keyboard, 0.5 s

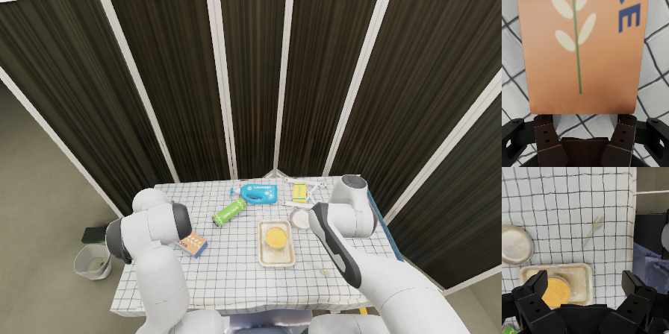R 284 827 413, -2 100 -1, -4 -1 -100, 85. L -457 1105 589, 0 100 0, -55 0 -84, 56. Camera 1127, -2 72 69, 100 2 0

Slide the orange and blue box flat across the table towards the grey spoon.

L> d51 s29 q3
